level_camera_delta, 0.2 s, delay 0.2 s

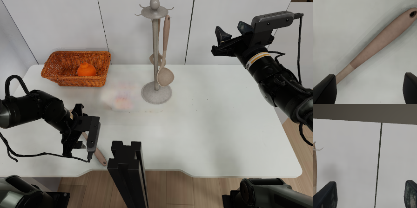R 204 303 511, -26 -6 96, 96 -4 26, 62. L -243 588 332, 9 98 18, -5 18 -98, 61. Camera 711, 0 78 63, 100 0 0

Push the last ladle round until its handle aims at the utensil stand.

R519515484495509499501 L522547494487533510499
